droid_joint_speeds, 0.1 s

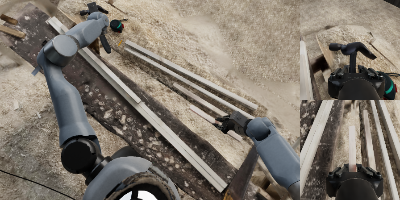R joints -137 -55 73 89 58 -10 -36, 470 -96 80, -3 41 -91, 100 7 0, 23. L joints 149 30 -70 -49 -156 8 -29, 535 778 64, 31 53 -79, 85 -52 -1, 29. Camera 123 46 1211, 20 16 -97, 63 -77 0

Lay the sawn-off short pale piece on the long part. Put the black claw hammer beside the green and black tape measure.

[-0.11, -0.21, 0.07, -0.39, 0.03, 0.11, -0.16, 1.00, 0.36, 0.17, -0.04, 0.26, -0.16, -0.03, 0.16, 1.00]
